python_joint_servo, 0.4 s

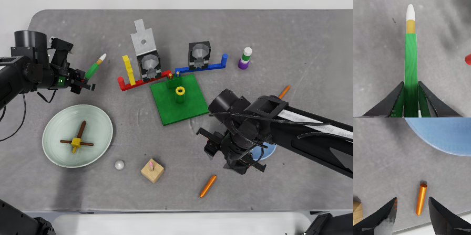R joints 40 87 58 -52 -11 73, 194 -98 79, -3 20 -98, -52 -84 -15, 35. L joints 2 97 67 -26 18 20, 427 273 110, 52 -26 -81, -41 -91 3, 14. Camera -9 14 713, 46 -1 -89, -1 -100 0
right.servo_j([0.705, 1.523, 1.019, -0.908, -0.201, 1.281])
right.gripper.move(0.035)
left.servo_j([0.037, 1.686, 1.164, -0.447, 0.310, 0.355])
left.gripper.move(0.014)

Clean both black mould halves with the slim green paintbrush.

right.servo_j([0.771, 1.609, 1.018, -0.930, -0.197, 1.428])
right.gripper.move(0.034)
left.servo_j([0.085, 1.862, 1.244, -0.339, 0.396, 0.451])
left.gripper.move(0.000)
